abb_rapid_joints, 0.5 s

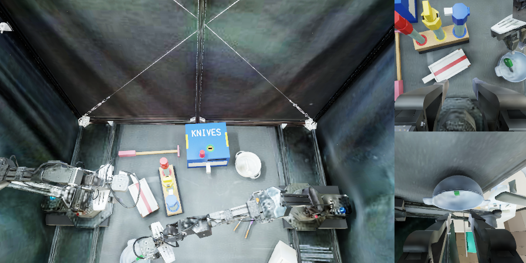R joints 12 42 -25 25 28 -31, -197 187 104, -36 65 -67, -89 -46 3, 26. L joints -5 -47 35 2 78 -6, -7 281 268, -1 -41 -91, -100 -1 1, 35. Camera -223 13 1228, 44 -1 -90, 1 -100 2
T_ROB_R: MoveAbsJ [12.5,41.6,-24.5,25.5,27.5,-30.9], vmax, fine, tool0;
T_ROB_R: g_MoveTo 26.1;
T_ROB_L: MoveAbsJ [-4.9,-47.3,35.3,2.0,78.1,-6.1], vmax, fine, tool0;
T_ROB_L: g_MoveTo 35.0;

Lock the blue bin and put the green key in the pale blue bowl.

T_ROB_R: MoveAbsJ [11.8,11.3,10.5,14.1,26.2,-15.8], vmax, fine, tool0;
T_ROB_R: g_MoveTo 25.9;
T_ROB_L: g_MoveTo 36.0;
